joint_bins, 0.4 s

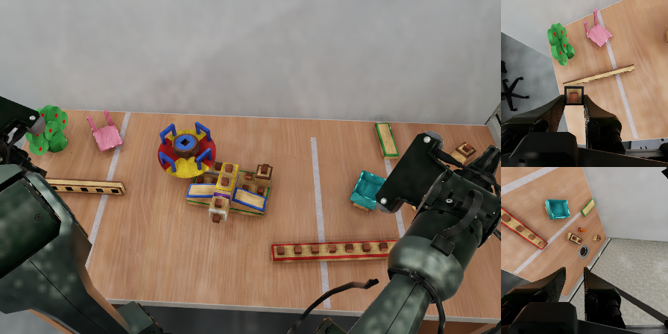R joints -38 55 -44 -2 44 -88, 208 -315 203, 50 -40 -77, 60 -48 64, 27. L joints 48 92 -69 -14 52 72, 270 407 147, 38 14 -91, -23 -94 -24, 31. Camera -112 -31 712, 58 3 -81, 6 -100 0

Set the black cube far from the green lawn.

128 128 128 128 128 128 72 153 141 129 124 130 152 0
